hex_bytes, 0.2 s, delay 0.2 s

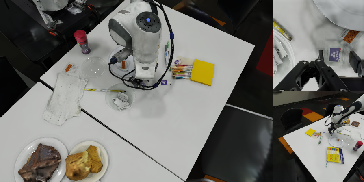R 30 695 405, -1 100 2, 75 0 66, 50. Camera 716, 0 89 46, 100 0 0

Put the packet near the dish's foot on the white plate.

80480081A8007FA7F16D3
